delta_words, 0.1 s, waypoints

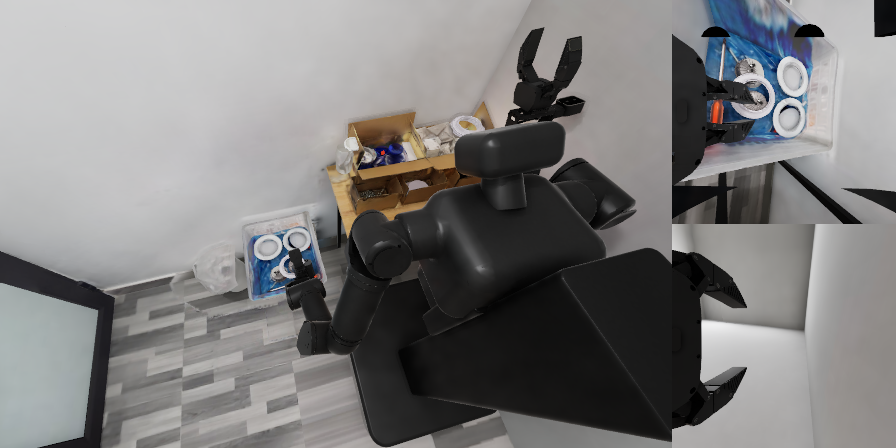R 474 277 657, -17 -95 25, -11 27 96, 108. L -165 1162 465, -21 81 55, 93 0 36, 33. Camera 885, 0 86 51, 100 0 0

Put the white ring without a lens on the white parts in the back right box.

R right 0 tipaway 0 L left 4 down 22 away 14 tipaway 0 close 1
